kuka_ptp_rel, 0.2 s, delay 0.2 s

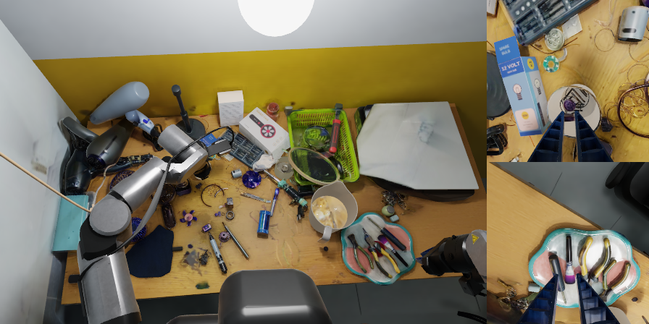R joints -70 -125 92 -104 62 -55 -136, 234 -508 116, 12 8 -99, -56 83 0, 20. L joints -90 40 -82 -59 -92 -61 -67, 561 130 67, 30 -8 -95, -87 -43 -24, 11. Camera 73 17 1111, 43 -2 -90, -3 -100 1

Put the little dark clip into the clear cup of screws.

R: GRIP(19.5)
L: PTP_REL {A1 0.36, A2 -0.76, A3 -0.04, A4 1.23, A5 -0.02, A6 0.41, A7 0.52}
L: GRIP(3.7)
